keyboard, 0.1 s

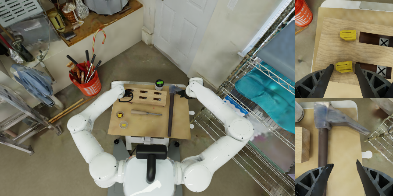R 300 1033 538, 2 96 26, 99 1 -11, 43. L -177 1136 602, -2 94 34, 100 1 4, 40. Camera 1220, 2 89 45, 100 -2 0

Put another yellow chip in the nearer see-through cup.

L> x3
